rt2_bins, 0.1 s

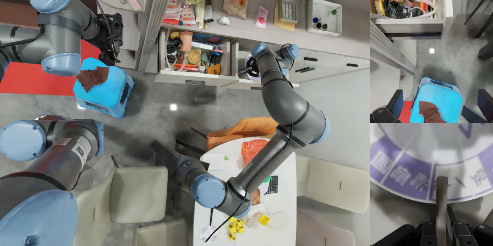R 703 -512 -174, -18 19 -96, -78 -62 2, 15. L 389 185 110, 14 -39 -91, -94 -34 0, 88. Camera 158 65 848, 8 -29 -95, 33 -89 30

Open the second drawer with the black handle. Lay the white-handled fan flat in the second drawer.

0 128 128 129 129 128 128 152 128 128 128 128 128 128 0
